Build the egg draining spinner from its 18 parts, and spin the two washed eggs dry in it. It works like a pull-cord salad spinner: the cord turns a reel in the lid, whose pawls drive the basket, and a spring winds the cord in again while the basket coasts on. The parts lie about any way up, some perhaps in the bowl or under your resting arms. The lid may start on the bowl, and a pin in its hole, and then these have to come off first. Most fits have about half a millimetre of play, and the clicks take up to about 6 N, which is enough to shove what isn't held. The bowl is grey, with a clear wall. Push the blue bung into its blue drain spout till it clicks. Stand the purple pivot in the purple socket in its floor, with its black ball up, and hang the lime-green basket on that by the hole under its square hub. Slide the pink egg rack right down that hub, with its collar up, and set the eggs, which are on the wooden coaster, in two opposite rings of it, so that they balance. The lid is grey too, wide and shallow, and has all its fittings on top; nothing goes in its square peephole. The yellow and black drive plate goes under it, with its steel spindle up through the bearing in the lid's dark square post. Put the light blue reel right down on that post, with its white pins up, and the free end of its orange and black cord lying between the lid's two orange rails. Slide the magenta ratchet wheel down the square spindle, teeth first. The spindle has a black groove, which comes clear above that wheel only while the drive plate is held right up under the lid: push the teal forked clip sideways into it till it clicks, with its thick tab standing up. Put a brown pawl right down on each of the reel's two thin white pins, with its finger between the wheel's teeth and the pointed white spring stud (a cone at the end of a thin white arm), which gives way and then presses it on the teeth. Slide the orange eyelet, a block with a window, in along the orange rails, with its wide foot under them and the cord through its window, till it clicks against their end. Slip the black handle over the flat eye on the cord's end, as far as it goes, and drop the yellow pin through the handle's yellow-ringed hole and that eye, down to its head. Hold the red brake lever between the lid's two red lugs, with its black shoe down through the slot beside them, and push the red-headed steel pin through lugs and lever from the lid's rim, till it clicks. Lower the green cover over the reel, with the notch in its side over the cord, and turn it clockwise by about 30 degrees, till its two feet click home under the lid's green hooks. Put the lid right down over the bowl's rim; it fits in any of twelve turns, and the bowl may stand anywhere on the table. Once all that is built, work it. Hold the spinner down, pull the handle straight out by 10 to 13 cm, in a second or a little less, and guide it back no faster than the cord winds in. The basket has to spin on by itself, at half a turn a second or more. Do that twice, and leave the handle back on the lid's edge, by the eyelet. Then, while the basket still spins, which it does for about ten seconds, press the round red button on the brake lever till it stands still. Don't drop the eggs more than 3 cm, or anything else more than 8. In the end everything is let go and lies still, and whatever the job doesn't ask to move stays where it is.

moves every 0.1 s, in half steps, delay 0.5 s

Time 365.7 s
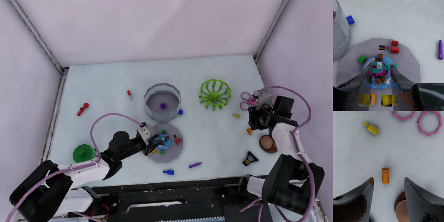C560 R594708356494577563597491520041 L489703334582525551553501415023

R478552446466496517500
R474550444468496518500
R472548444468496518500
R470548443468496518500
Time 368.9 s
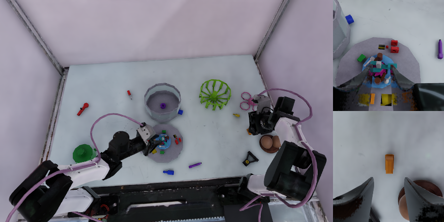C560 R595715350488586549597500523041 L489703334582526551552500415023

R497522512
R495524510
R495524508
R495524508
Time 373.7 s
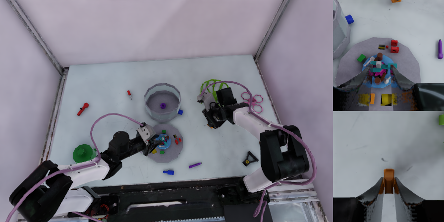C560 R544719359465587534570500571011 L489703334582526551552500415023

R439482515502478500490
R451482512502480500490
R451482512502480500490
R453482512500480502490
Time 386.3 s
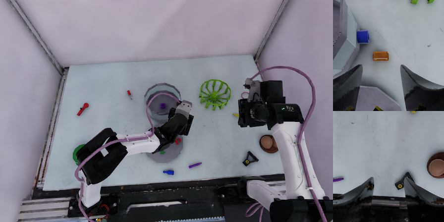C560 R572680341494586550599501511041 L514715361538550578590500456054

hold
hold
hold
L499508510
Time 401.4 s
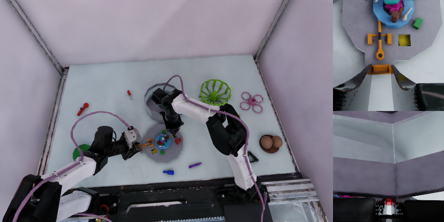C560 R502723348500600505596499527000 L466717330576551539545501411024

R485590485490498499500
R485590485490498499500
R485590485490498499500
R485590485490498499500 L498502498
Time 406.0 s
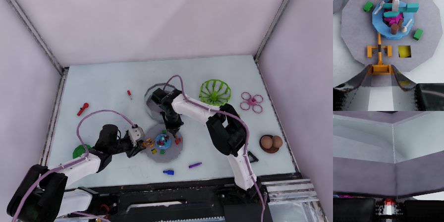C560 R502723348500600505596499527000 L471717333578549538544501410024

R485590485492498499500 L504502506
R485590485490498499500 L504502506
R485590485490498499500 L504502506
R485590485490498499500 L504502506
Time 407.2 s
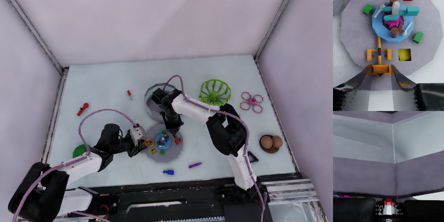C560 R502723348500600505596499527000 L472717333578550538544501410024

R485590485490498499500 L502500506
R485590485492498499500 L502500506
R485590485490498499500 L502500506
R485590485490498499500 L502500506
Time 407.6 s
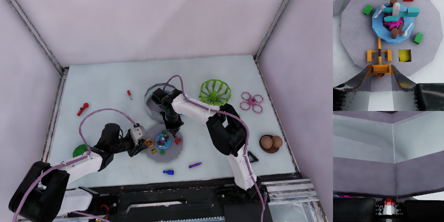C560 R502723348500600505596499527000 L472717333578550538544500410024

R485590485490498499500 L500500506
R485590485490498499500 L500500506
R485590485492498499500 L497498508
R485590485492498499500 L495498510
R485590485490498499500 L495498510
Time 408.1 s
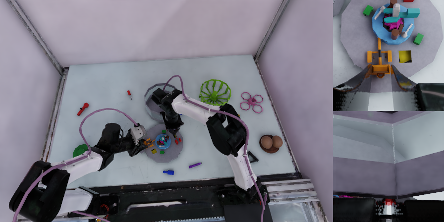C560 R502723348500600505596499527000 L472717334578550538544500410024

R485590485490498499500 L495498510
R485590485490498499500 L495498510
R485590485492498499500 L495498510
R485590485492498499500 L495498508
R485590485492498499500 L498498506
R485590485490498499500 L498498504
R485590485490498499500 L498498504
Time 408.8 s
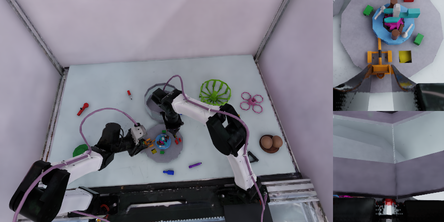C560 R502723348500600505596499527000 L472717334578550538544500410024

R485590485492498499500 L498498504
R485590485492498499500 L498498504
R485590485490498499500 L498498504
R485590485490498499500 L500498504
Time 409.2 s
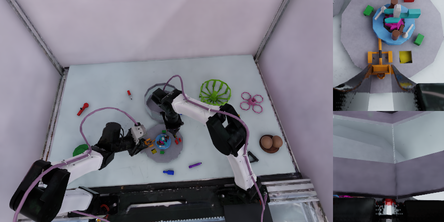C560 R502723348500600505596499527000 L473717334578551537544500410024

R485590485492498499500 L500498504
R485590485490498499500
R485590485490498499500
R485590485492498499500
R485590485490498499500 L502500500
R485590485490498499500 L504500498
R485590485492498499500 L504500496
R485590485492498499500 L504502496
R485590485490498499500 L502502498
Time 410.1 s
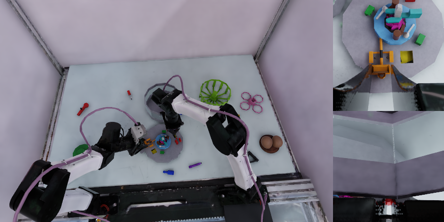C560 R502723348500600505596499527000 L472717334577551538544501410024

R485590485490498499500
R485590485492498499500 L502504498
R485590485492498499500 L502504498
R485590485492498499500 L504504498
R485590485490498499500 L506504496
R485590485490498499500 L508504497
R485590485492498499500 L510504495
R485590485492498499500 L512504495
R485590485492498499500 L514504495
R485590485490498499500 L518504497
R485590485490498499500 L520504498
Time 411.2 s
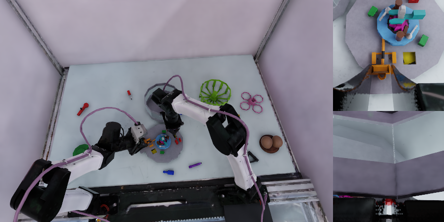C560 R502723348500600505596499527000 L472717336577551540545502411024

R485590485492498499500 L500500500500500500490
R485590485492498499500
R485590485490498499500 L500498498
R485590485490498499500
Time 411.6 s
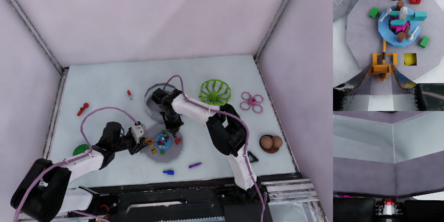C560 R502723348500600505596499527000 L472717336576551540546502411024

R485590485492498499500 L498498496
R485590485492498499500 L494496496
R485590485490498499500 L494496496
R485590485490498499500 L496498494
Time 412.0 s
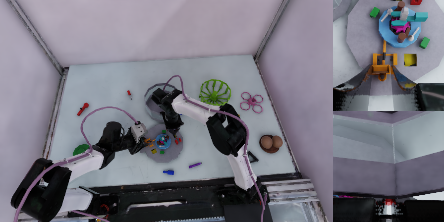C560 R502723348500600505596499527000 L472717336576551541547501412024

R485590485492498499500 L499498492
R485590485490498499500 L499498492
R485590485492498499500 L499498492
R485590485492498499500 L499498492
R485590485492498499500 L499498492
R485590485490498499500 L501498492
R485590485492498499500 L502498494
R485590485490498499500 L502498494
R485590485492498499500 L502498496
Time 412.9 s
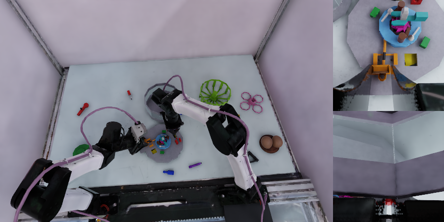C560 R502723348500600505596499527000 L472717336576551541547502412024

R485590485492498499500 L502498496
R485590485492498499500 L504498496
R485590485490498499500 L504498498
R485592485490498499500 L504498498
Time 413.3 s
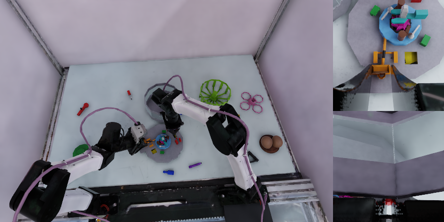C560 R502723348500600505596499527000 L472717336575551541546503411024

R485590485492498499500 L504498498
R485590485492498499500 L504498498
R485590485492498499500
R485590485490498499500
R485590485490498499500
R485590485492498499500
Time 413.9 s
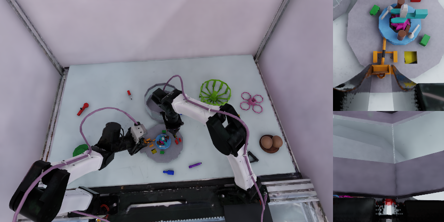C560 R502723348500600505596499527000 L472717336575551541546503411024

R485590485492498499500
R485590485492498499500 L500498496498500498490
R485590485492498499500 L499498492496502496490
R485590485492498499500 L493498487496502496490
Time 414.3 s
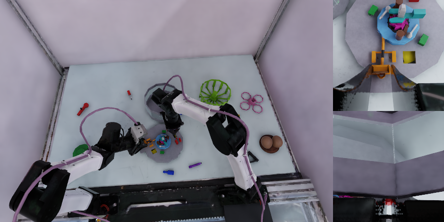C560 R502723348500600505596499527000 L472717335576551540546502411024

R485590485490498499500 L489498487
R485590485490498499500 L485498487
R485590485492498499500 L485498487
R485590485492498499500 L485498489
R485590485492498499500 L485498489
R485590485490498499500 L485498491
R485590485490498499500 L483498491
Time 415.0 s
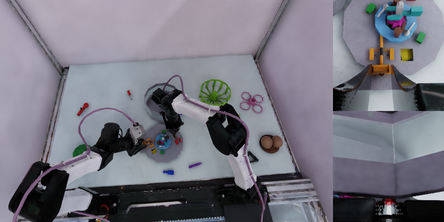C560 R502723348500600505596499527000 L471717334577550539545499411024

R485590485492498499500 L485490491
R485590485492498499500 L485482491
R485590485492498499500 L489472491504504500490
R485590485490498499500 L489466493504504500490
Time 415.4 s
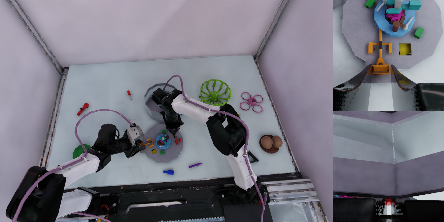C560 R502723348500600505596499527000 L469717332577550539546498411024

R485590485490498499500 L491462493
R485590485492498499500 L490458497
R485590485492498499500 L498468502506504500490
R485590485492498499500 L504482504506506500490
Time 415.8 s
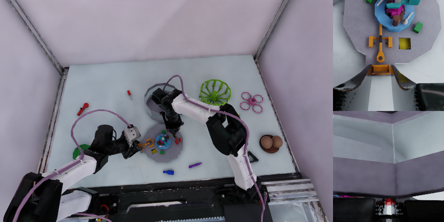C560 R502723348500600505596499527000 L466716331577550539546497411024

R485590485492498499500 L508498505504506502490
R485590485492498499500 L509504509504504502490
R485590485492498499500 L509508511
R485590485492498499500 L511508513506502500490
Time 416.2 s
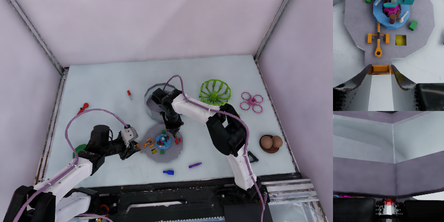C560 R502723348500600505596499527000 L464712329577550539546497411024

R485590485490498499500 L511502513510502501490
R485590485490498499500 L509498513510502499490
R485590485492498499500 L507496511508502501490
R485590485492498499500 L505494512508502501490
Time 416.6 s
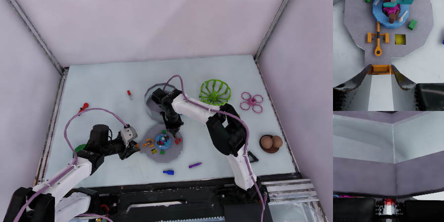C560 R502723348500600505596499527000 L464713329577551537546496411024

R485590485490498499500 L505494510508502501490
R485590485490498499500 L505494510508500501490
R485590485492498499500 L503492510508500501490
R485590485492498499500 L503496508
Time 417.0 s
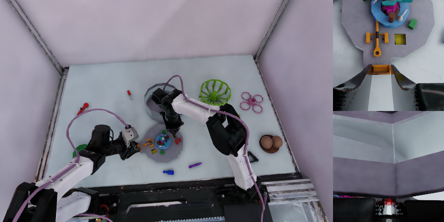C560 R502723348500600505596499527000 L465714329578551537545496411024

R485590485492498499500 L500498506
R485590485490498499500 L498500504
R485590485492498499500
R485590485492498499500
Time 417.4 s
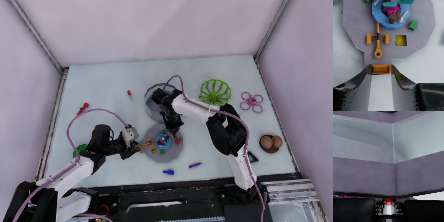C560 R502723348500600505596499527000 L465714329578550537545497411024

R485590485492498499500
R485592485490498499500 L502506502
R485590485490498499500 L504510502
R485590485492498499500 L506514504
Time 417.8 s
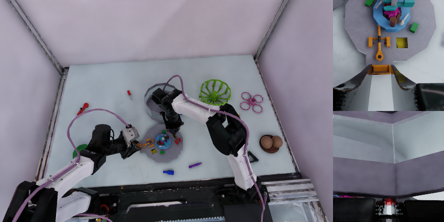C560 R502723348500600505596499527000 L466713330578550538545499410024

R485590485492498499500 L506516502
R485590485490498499500 L506514502
R485590485490498499500 L504512500
R485590485492498499500 L504510500
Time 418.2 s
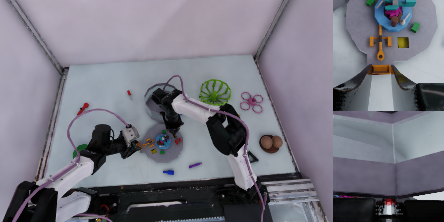C560 R502723348500600505596499527000 L466713331577550539545500411024

R485590485492498499500 L502512500
R485590485492498499500 L502510498
R485590485490498499500 L500506498
R485590485492498499500 L500504496
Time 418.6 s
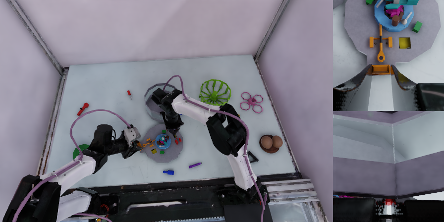C560 R502723348500600505596499527000 L466716331577550538544500410024

R485590485492498499500
R485590485492498499500 L500502496
R485590485492498499500 L500502496
R485590485492498499500 L500502496
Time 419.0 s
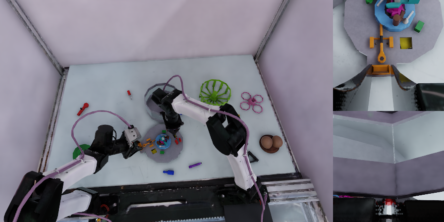C560 R502723348500600505596499527000 L466717332577550539544501410024

R485590485492498499500
R485590485490498499500
R485590485492498499500
R485590485492498499500
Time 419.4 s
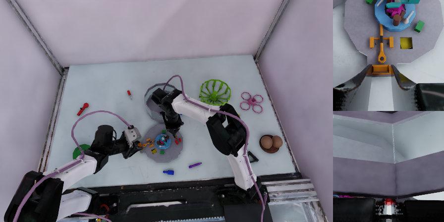C560 R502723348500600505596499527000 L466717332577550539544501410024

R485590485492498499500
R485590485492498499500 L500502500500498500490
R485590485492498499500
R485590485490498499500
R485590485492498499500
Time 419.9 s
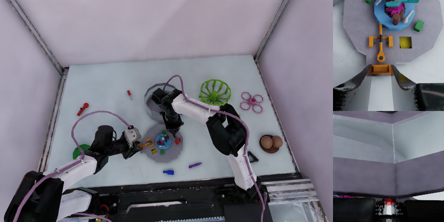C560 R502723348500600505596499527000 L466717331577550539545500411024

R485590485492498499500
R485590485492498499500
R485590485492498499500
R485590485492498499500
R485590485490498499500
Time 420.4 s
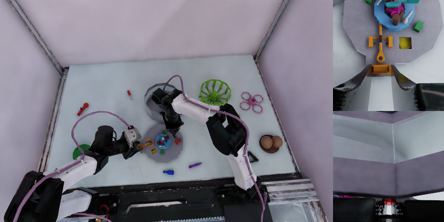C560 R502723348500600505596499527000 L467717331577550539545500411024

R485590485490498499500 L502502502502502502490
R485590485492498499500 L506502502
R485590485492498499500 L510502505
R485590485490498499500 L513502507
R485590485492498499500 L513502509
R485590485492498499500 L513502509
R485590485492498499500 L511502509
R485590485492498499500 L511502511
R485590485492498499500 L511502511
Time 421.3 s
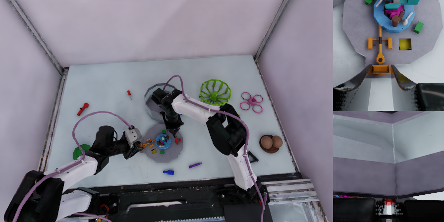C560 R502723348500600505596499527000 L468717331577550539545501411024

R485590485490498499500 L513502511
R485590485492498499500 L511502511
R485590485492498499500 L511502511
R485590485492498499500 L507502511
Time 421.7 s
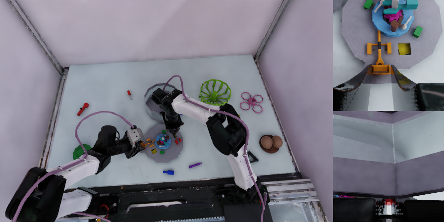C560 R502723348500600505596499527000 L470717332578549539544502410024

R485590485492498499500 L505502508
R485590485492498499500 L502502506
R485590485492498499500 L502502506
R485590485490498499500 L500502506
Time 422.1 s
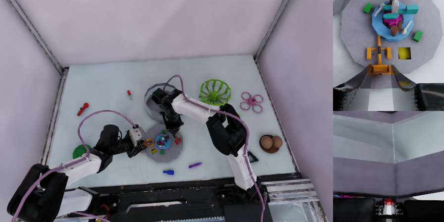C560 R502723348500600505596499527000 L472717333578549539544502410024

R485590485492498499500 L500502506
R485590485492498499500 L500502506
R485590485492498499500 L500502504
R485590485490498499500
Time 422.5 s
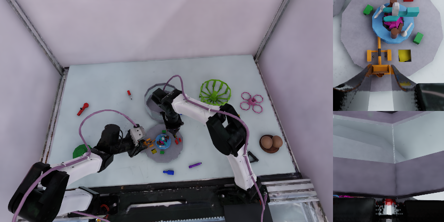C560 R502723348500600505596499527000 L472717333578549539544501410024

R485590485490498499500
R485590485492498499500
R485590485492498499500
R485590485492498499500
R485590485492498499500
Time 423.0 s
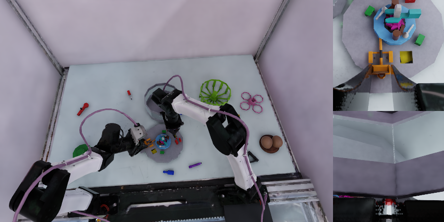C560 R502723348500600505596499527000 L472717334577550539544501410024

R485590485492498499500
R485590485490498499500
R485590485490498499500
R485590485492498499500
R485590485492498499500
R485590485492498499500
R485590485492498499500
R485590485492498499500 L500504498
R485590485492498499500 L500504498
R485590485490498499500 L500504500
R485590485492498499500 L500506500
R485590485492498499500 L502506500
R485592485490498499500 L502506500
R485590485492498499500 L504506500
R485590485492498499500 L506506500
R485590485492498499500 L508506501
R485590485490498499500 L508506501
R485590485492498499500 L510506503
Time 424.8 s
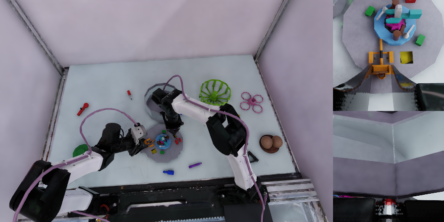C560 R502723348500600505596499527000 L472717334577550539545501410024

R485590485492498499500 L510504503
R485590485492498499500 L512504505
R485590485492498499500 L510504505
R485590485492498499500 L512504505
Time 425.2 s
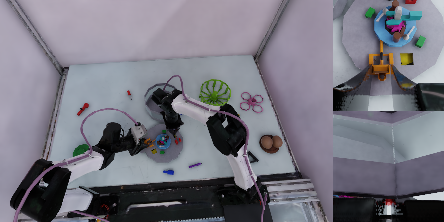C560 R502723348500600505596499527000 L473717335578550539544501410024

R485590485492498499500 L512502505
R485590485490498499500 L511502507
R485590485492498499500 L511502507
R485590485492498499500 L513502507
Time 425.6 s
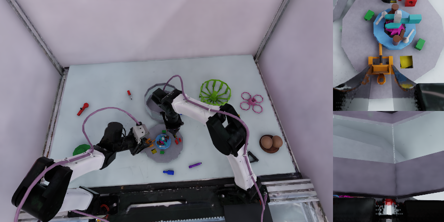C560 R502723348500600505596499527000 L475717335578550538544501410024

R485590485492498499500 L513502507
R485590485492498499500 L513502507
R485590485492498499500 L500500500
R485590485492498499500 L500500500500500500490
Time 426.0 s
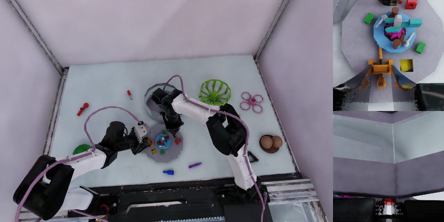C560 R502723348500600505596499527000 L476717336577550538544501410024

R485590485492498499500 L500498500
R485590485492498499500 L498496498
R485590485492498499500
R485590485492498499500 L496496496
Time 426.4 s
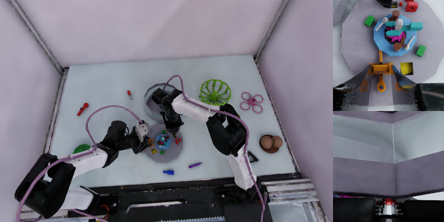C560 R502723348500600505596499527000 L477717336577550539545500411024

R485590485492498499500 L494496496
R485590485490498499500 L494496496
R485590485492498499500 L494496496
R485590485492498499500 L494496498
R485590485492498499500 L494496496
R485590485492498499500 L494496496
R487590485492498499500 L496496496
R489590487492498499500 L498496498
R489590487492498497500
R491590487492498497500
